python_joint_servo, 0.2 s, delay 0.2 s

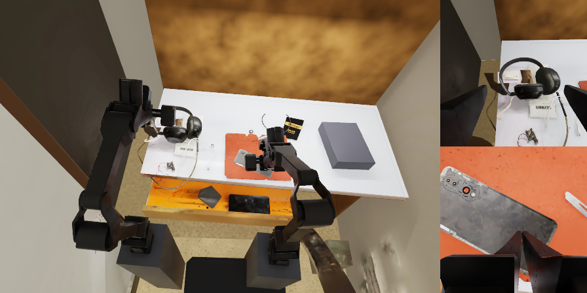R joints 7 89 47 -26 1 0, 328 -191 28, 38 4 -92, 11 -99 0, 1. L joints -1 70 75 -45 0 1, 353 226 274, 76 0 -65, -1 -100 -1, 86. Camera -196 -23 917, 56 2 -83, 8 -100 3
right.servo_j([0.125, 1.558, 0.826, -0.446, 0.010, 0.006])
right.gripper.move(0.001)
left.servo_j([-0.011, 1.223, 1.302, -0.781, -0.004, 0.010])
left.gripper.move(0.086)

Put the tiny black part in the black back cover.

right.servo_j([0.124, 1.570, 0.800, -0.402, 0.010, 0.006])
right.gripper.move(0.017)
